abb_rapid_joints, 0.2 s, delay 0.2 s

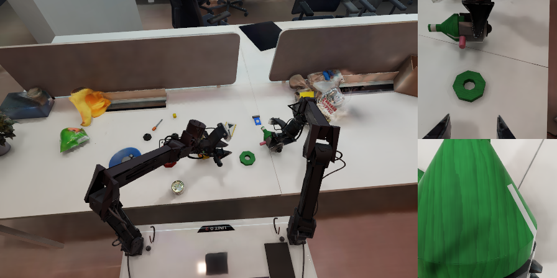R joints -11 125 105 -84 -27 -38, 375 -307 63, -16 48 -86, 34 -80 -50, 68. L joints -42 95 70 -12 26 17, 297 -69 186, 20 -81 -55, -96 -28 7, 34. Camera -153 14 913, 57 -2 -82, -6 -100 -2
T_ROB_R: MoveAbsJ [-11.3,125.5,104.8,-83.7,-26.5,-38.4], vmax, fine, tool0;
T_ROB_R: g_MoveTo 67.8;
T_ROB_L: MoveAbsJ [-42.4,95.0,70.0,-12.2,26.0,17.0], vmax, fine, tool0;
T_ROB_L: g_MoveTo 34.0;

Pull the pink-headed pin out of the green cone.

T_ROB_R: MoveAbsJ [-5.0,117.6,101.6,-69.8,-43.1,-49.8], vmax, fine, tool0;
T_ROB_R: g_MoveTo 26.4;
T_ROB_L: MoveAbsJ [-35.8,104.7,86.5,-12.0,24.4,-10.7], vmax, fine, tool0;
T_ROB_L: g_MoveTo 34.9;
